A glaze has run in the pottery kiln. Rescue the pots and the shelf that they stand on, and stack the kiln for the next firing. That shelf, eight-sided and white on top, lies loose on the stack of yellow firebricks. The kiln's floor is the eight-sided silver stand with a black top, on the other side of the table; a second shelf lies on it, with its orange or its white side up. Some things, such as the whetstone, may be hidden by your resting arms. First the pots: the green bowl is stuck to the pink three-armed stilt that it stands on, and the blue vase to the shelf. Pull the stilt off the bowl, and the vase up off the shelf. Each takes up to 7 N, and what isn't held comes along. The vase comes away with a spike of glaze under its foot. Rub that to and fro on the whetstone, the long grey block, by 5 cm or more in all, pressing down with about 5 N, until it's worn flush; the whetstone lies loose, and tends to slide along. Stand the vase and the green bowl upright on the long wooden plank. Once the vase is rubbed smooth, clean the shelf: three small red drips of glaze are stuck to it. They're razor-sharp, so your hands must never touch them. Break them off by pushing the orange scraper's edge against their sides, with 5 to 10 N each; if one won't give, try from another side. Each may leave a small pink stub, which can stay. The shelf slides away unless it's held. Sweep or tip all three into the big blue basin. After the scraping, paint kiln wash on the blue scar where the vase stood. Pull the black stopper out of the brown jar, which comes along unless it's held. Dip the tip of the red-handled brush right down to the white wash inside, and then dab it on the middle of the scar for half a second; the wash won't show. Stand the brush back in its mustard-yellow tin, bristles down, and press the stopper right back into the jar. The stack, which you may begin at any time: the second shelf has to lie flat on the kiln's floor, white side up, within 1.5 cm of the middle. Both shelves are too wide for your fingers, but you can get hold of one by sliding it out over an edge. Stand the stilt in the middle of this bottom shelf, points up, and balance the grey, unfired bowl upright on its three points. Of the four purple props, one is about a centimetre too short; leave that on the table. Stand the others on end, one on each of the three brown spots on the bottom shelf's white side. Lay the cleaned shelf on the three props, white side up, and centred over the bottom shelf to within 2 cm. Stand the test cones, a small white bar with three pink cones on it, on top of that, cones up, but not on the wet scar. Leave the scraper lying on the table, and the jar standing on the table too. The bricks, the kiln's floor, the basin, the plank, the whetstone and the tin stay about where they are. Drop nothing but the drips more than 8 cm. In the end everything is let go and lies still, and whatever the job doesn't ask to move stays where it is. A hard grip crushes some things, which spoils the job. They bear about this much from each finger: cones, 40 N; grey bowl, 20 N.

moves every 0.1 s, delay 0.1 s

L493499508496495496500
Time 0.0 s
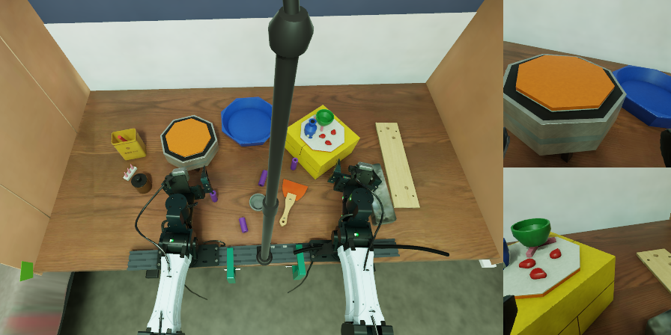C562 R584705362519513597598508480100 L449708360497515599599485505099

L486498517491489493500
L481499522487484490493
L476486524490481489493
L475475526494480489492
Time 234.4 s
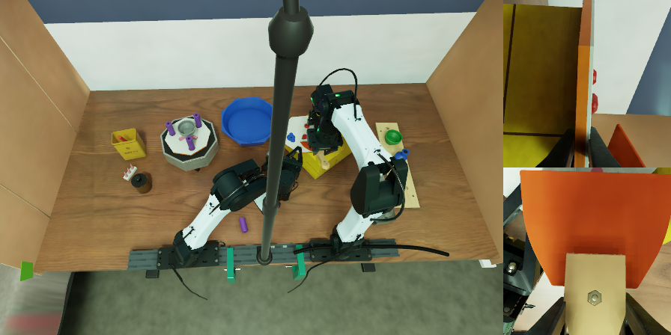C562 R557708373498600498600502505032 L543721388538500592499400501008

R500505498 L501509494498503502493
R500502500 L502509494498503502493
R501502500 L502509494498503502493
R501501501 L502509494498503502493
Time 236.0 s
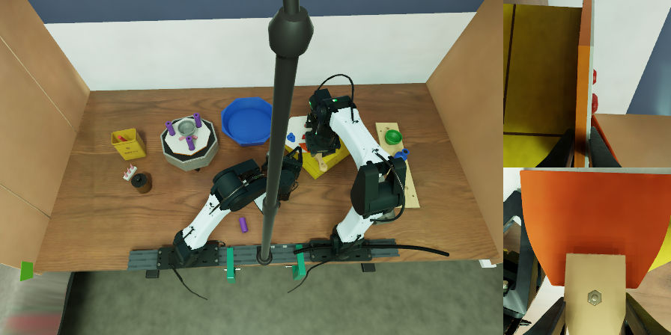C562 R557711375498600500600502506032 L543721388538500592499400501008

R501504516 L502509494498503502493
R501504515 L502509494498503502493
R501504515 L502509494498503502493
R501504514 L502509494498503502493
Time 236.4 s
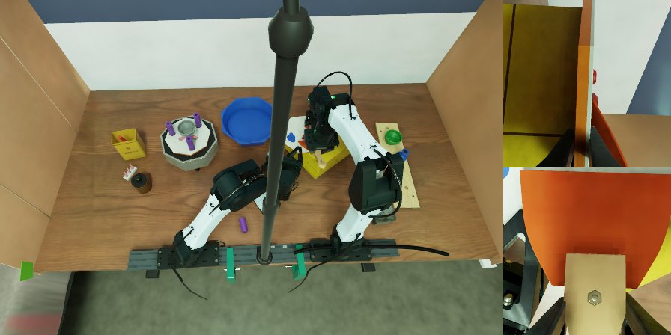C562 R556711378498600500600502506032 L543721388538500592499400501008

R501504514 L502509494498503501493
R501504514 L502509494498503502493
R502505514 L502509494498503502493
R502505514 L502509494498503502493
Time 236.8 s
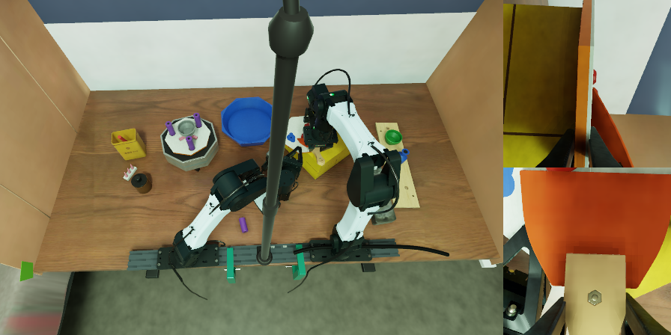C562 R556711380498600500600502506032 L543721388538500592499400501008

R502505516 L502509494498503502493
R502505519 L502509494498503502493
R502506520 L502509494498503502493
R502506521 L502509494498503502493
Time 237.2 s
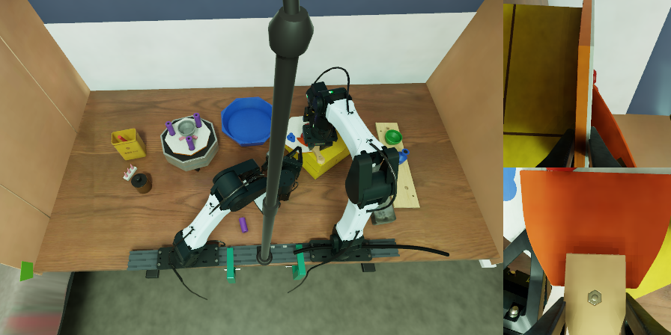C562 R555711381499600498600502507032 L543721388538500592499400501008

R502507522 L502509494498503502493
R502507521 L502509494498503502493
R502507520 L502509494498503502493
R502507520 L502509494498503502493
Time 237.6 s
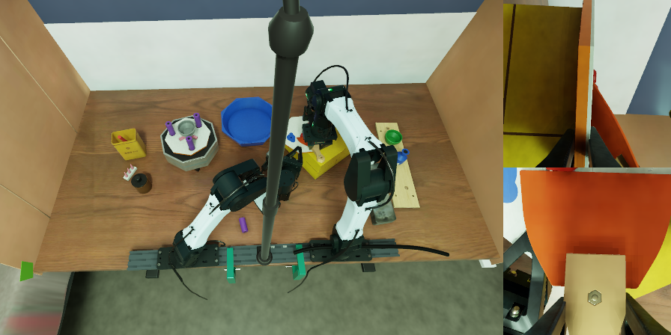C562 R555710381499600497600501507032 L543721388538500592499400501008

R503507520503501500490 L502509494498503501493
R502508520503501500490 L502509494498503502493
R502508520503501500490 L502509494498503502493
R503508520 L502509494498503502493
R503508520 L502509494498503502493
R502508520 L502509494498503502493
R502508520 L502509494498503502493
R503507520503501501490 L502509494498503502493
R502507520503501501490 L502509494498503502493
R502507520503501500490 L502509494498503502493
R500500500500500500490 L500500500500500500493
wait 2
R502500502
R501500495
R500499488
R500490491502500500490
R498480496502500501490
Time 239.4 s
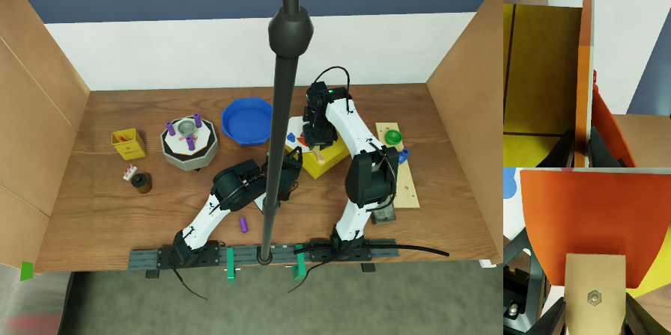C562 R556710380499600498600502508032 L543721388538500592499400501008

R498482500
R497484504504500501490
R498488504504500501490
R498489503503500500490
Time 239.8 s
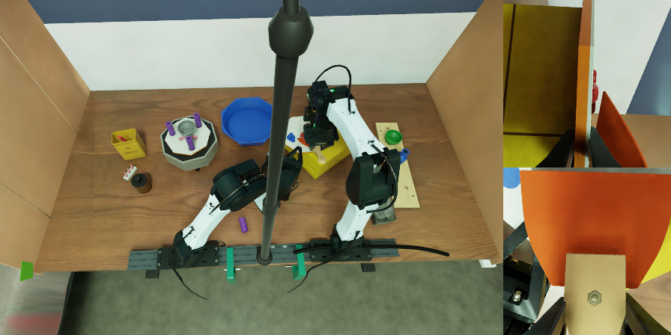C562 R556708379498600497600502508032 L543721388538500592499400501008

R498483505501500500490
R499478508500500500490
R494483511501503500490
R489494510499506499490
R483499509497512499490
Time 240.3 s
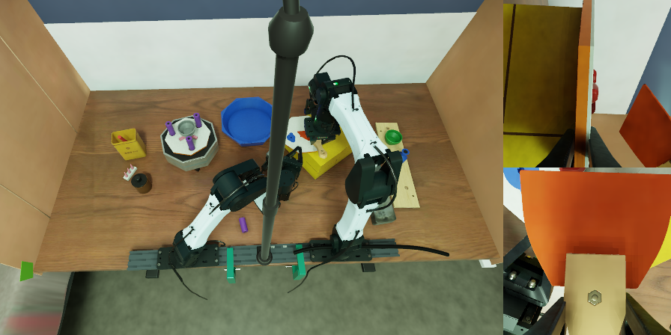C562 R554701381498600500600502506032 L543721388538500592499400501008

R479497511498518499490
R477497512499523500490
R476499511500526500490
R476502510499527499490
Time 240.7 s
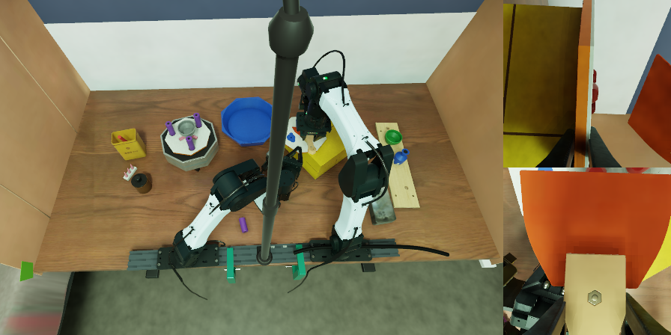C562 R546698384497600500599503489032 L543721388538500592499400501008

R476504509499528499490
R477508508499528499490
R478510507499529498490
R480511506499528498490
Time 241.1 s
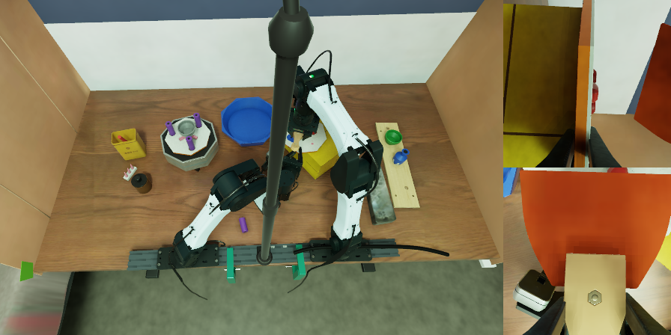C562 R538699385496600501594504465032 L543721388538500592499400501008

R482512506500525498490
R487512506500522497490
R491511506500518497490
R493511507501515497490
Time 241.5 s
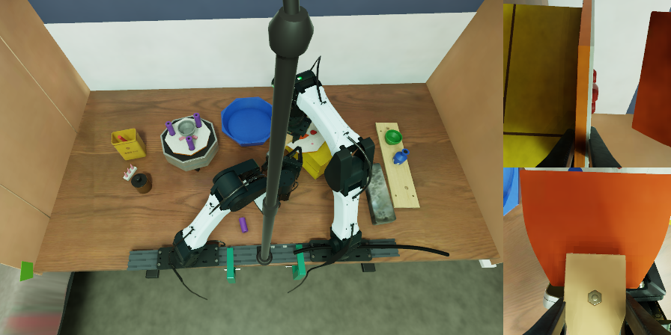C562 R532701384496600500584504446032 L543721388538500592499400501008

R494511508501513497490
R495511506501511497490
R495513506500510496490
R495514506500510496490
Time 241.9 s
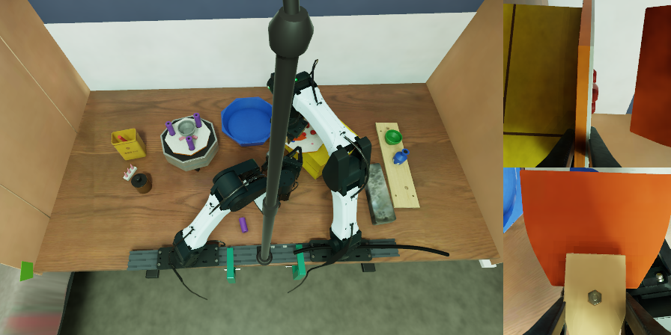C562 R529702385495600502578506438032 L543721388538500592499400501008

R497513505499508496490
R500511505499505496490
R502509505500503496490
R502509505500502496490
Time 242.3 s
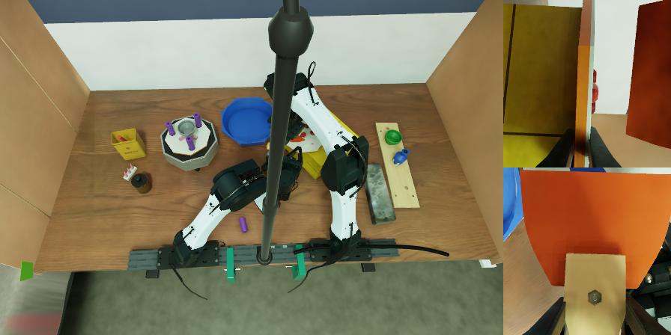C562 R528703385495600502574505433032 L543721388538500592499400501008

R502508505500501496490
R503509504500501496490
R502507504500500497490
R502505503
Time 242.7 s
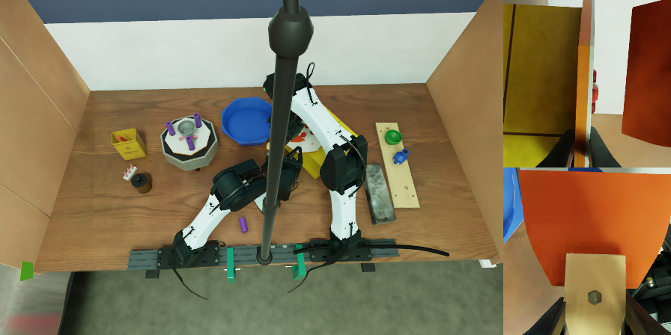C562 R528705386497600502574504433032 L543721388538500592499400501008

R501503501
hold
hold
hold
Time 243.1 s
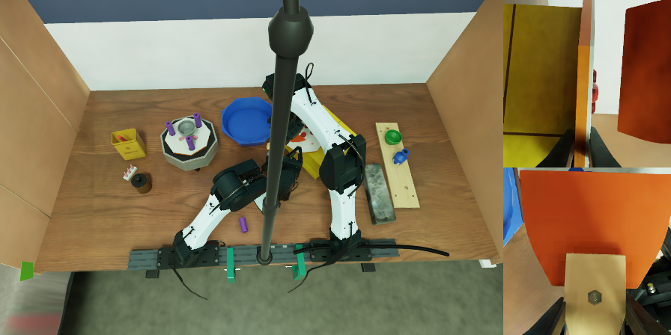C562 R529705386498600502574503433032 L543721388538500592499400501008

hold
R500504499500500499490 L500501499
R499507498 L500503499499501501493
R500510496 L500504498
R501510494499500498490 L500505497
R502506495 L499506497499502501493
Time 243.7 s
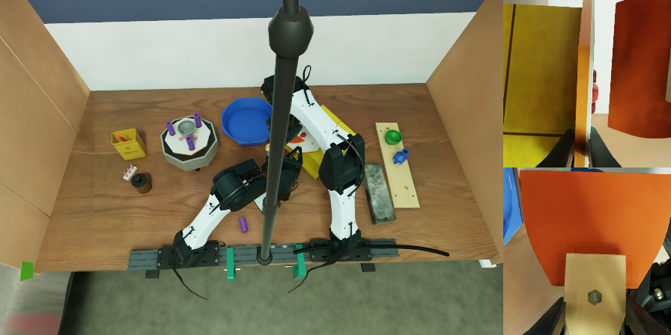C562 R528709386499600502574502433032 L543721388538500592499400501008

R502503496 L499507496498503501493
R502502497 L499508496498503502493
R502502497 L499509495498503502493
R502500497 L499509496498503502493
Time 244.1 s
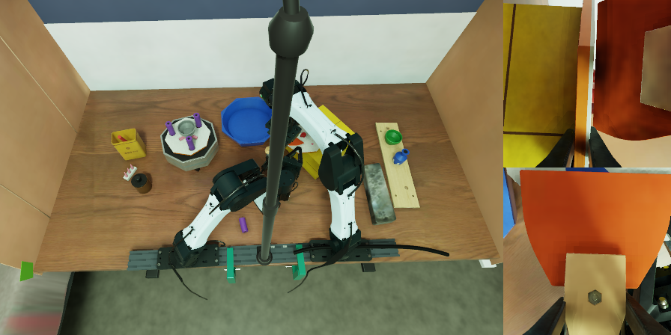C562 R528711386501600502575501433032 L543721388539500592499400501008

R502498497 L499509496498503502493
R503499497 L499509496498503502493
R503499497 L499509496498503502493
R503500496 L499509496498503502493
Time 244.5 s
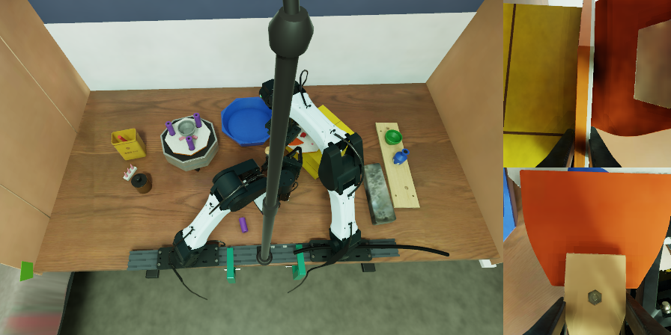C562 R528711387501600503575501433032 L543721388539500592499400501008

R503500496 L499509496498503502493
R505501498 L499509496498503502493
R507501500 L499509496498503502493
R509502502 L499509496498503502493
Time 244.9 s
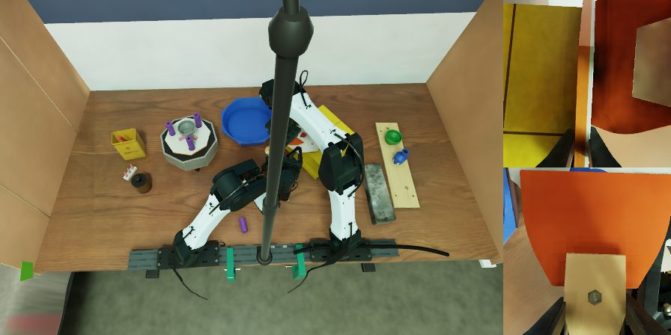C562 R528712387501600503575502433032 L543721388539500592499400501008

R509502503 L499509496498503502493
R511502504 L499509496498503502493
R511502505 L499509496498503502493
R510503505 L499509496498503502493
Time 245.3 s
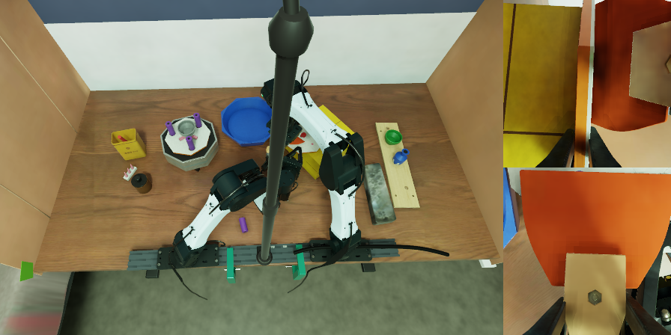C562 R529712388501600504575502433032 L543721388539500592499400501008

R509503506 L499509496498503502493
R510503507 L499509496498503502493
R511503508 L499509496498503502493
R510503509 L499509496498503502493
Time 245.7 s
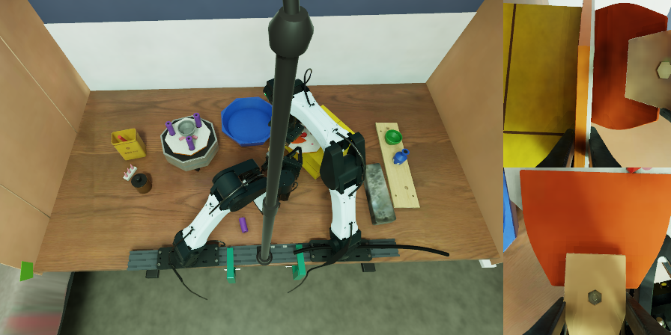C562 R531712389501600504575502434032 L543721388539500592499400501008

R509503509 L499509496498502502493
R509503509 L499509496498502502493
R511503511 L499509496498503502493
R512504512 L499509496498503502493
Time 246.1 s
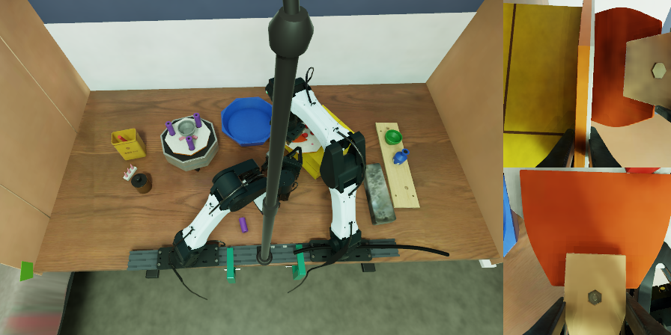C562 R531711390500600503575502433032 L543721388539500592499400501008

R514504514 L499509496498502502493
R516505515 L499509496498502502493
R517505517 L499509496498503502493
R518506518 L499509496498503502493
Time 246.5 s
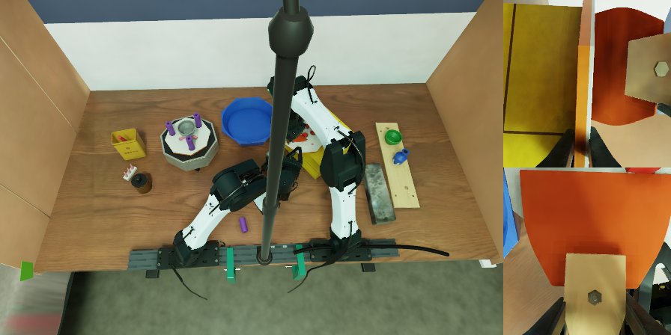C562 R532711391498600502574503433032 L543721388539500592499400501008

R518506515 L499509496498502502493
R516506513 L499509496498502502493
R516506512 L499509496498502502493
R516506512501500497490 L499509496498502502493
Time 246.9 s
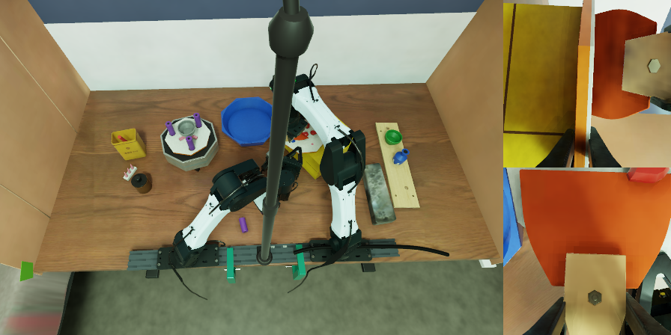C562 R533711392498600502574503433032 L543721388539500592499400501008

R516506512501500497490 L499509496498502502493
R516507512501500497490 L499509496498502501493
R516506512501500497490 L499509496498502502493
R516506512501500497490 L499509496498502502493
R516507512501500497490 L499509496498502502493
R516506512501500497490 L499509496498502502493
R516506512501500497490 L499509496498502502493
R516506512501500497490 L499509496498502502493
R516506512501500497490 L499509496498502502493
R516506512501500497490 L499509496498502502493
R500500500500500500490 L500500500500500500493
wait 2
R503500502
R498499496
R493498490500499500490
R493492492
R492484494501499501490
R493483497
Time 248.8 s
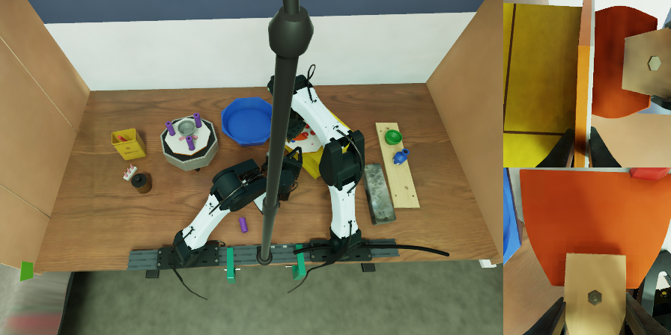C562 R532711391499600501575501434032 L543721388539500592499400501008

R494486500502500503490
R496492498
R496493497
R499486500
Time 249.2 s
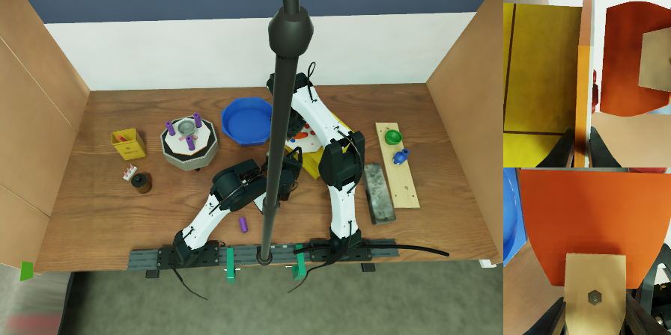C562 R531709392498600503575503434032 L543721388539500592499400501008

R502478502499501501490
R499483499500508501490
R497493494500513501490
R498499491499514501490
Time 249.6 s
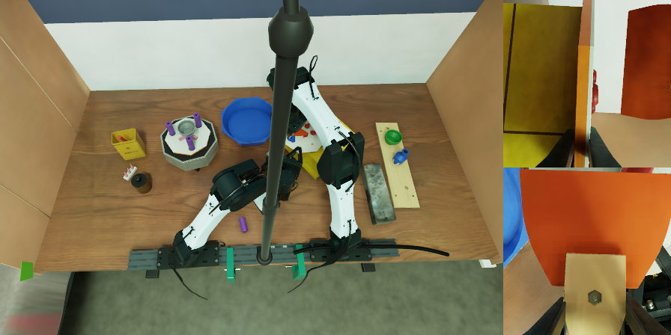C562 R531704391499600503572503431032 L543721388539500592499400501008

R498499489499517501490
R498497486499521501490
R499497487500525500490
R499497488501527500490
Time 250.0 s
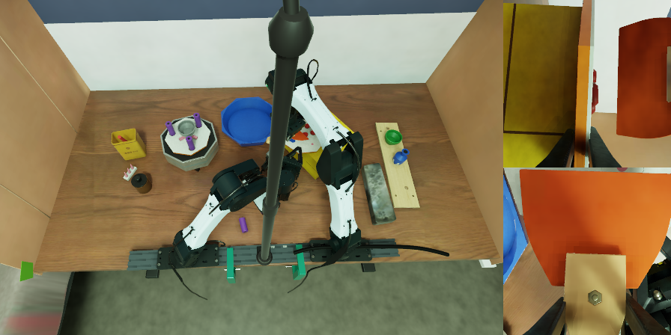C562 R530706389500600501558501418032 L543721388539500592499400501008

R500498490502527500490
R501498491502528500490
R501494494503520501490
R502491495504513501490
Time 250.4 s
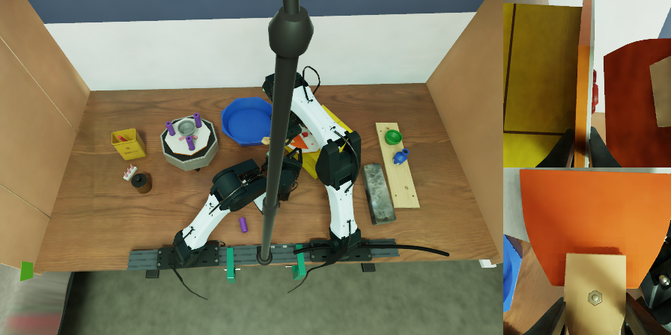C562 R530709387502600499536498407032 L543721388539500592499400501008

R502489496504506501490
R502488495503503501490
R502488496503502501490
R502488496503501501490
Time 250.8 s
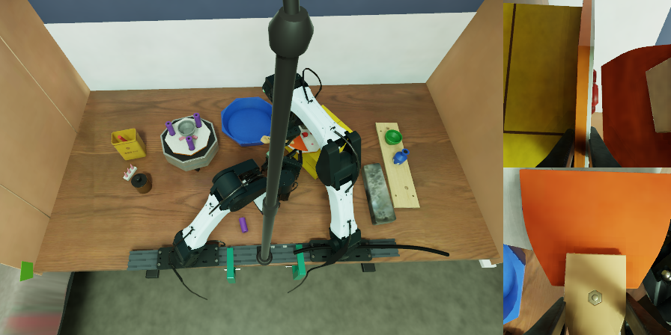C562 R530708387501600500531500405032 L543721388539500592499400501008

R501490496
R501495497
hold
R500502500
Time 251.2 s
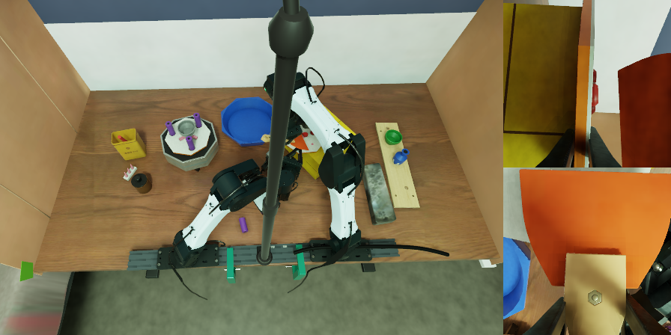C562 R530706386501600502530502405032 L543721388539500592499400501008

hold
hold
R498507500 L500501500
R496512500500499499490 L499503500
R497513499 L499504500499501501493
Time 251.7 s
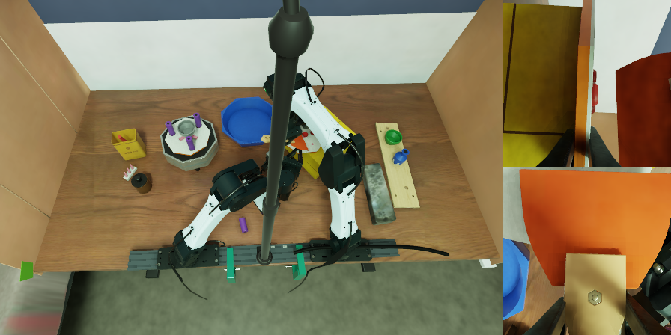C562 R529708386501600503531502405032 L543721388539500592499400501008

R499509499 L499505499
R500506500 L498506499
R501505500 L498507499498502501493
R501504500 L498508499498502502493
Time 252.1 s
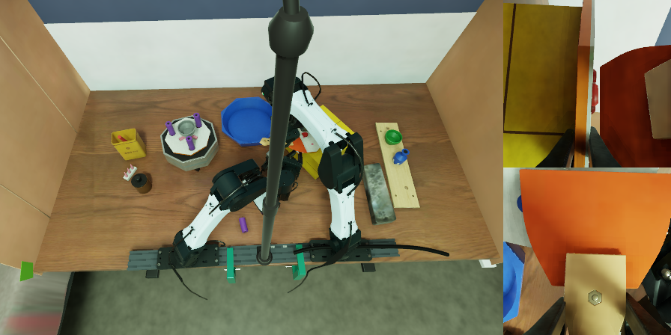C562 R529710386501600502531502405032 L543721388539500592499400501008

R501503499 L497510499498502502493
R501502500 L497510499498502502493
L497509499498502502493
R502500500 L497509499498502502493
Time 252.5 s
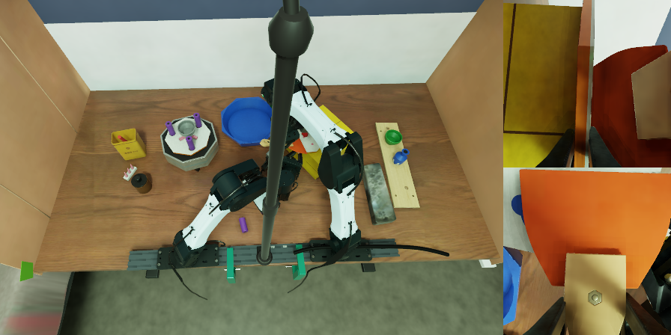C562 R529711386502600502531501405032 L543721388539500592499400501008

R502500500 L497509499498502502493
R505501501 L497509499498502502493
R507502502 L497509499498502502493
R510502503 L497509499498502502493
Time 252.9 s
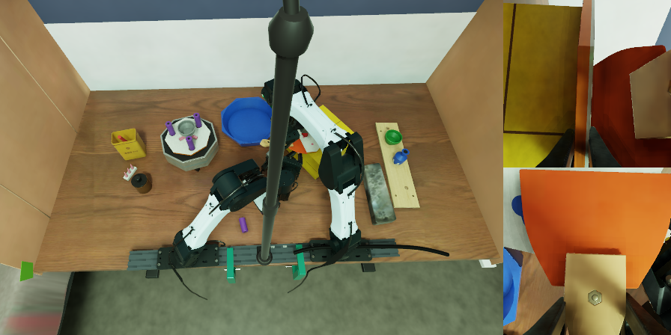C562 R529712386502600503531502405032 L543721388539500592499400501008

R511503503 L497509499498502502493
R512503504 L497509499498502502493
R514503504 L497509499498502502493
R514503504 L497509499498502502493
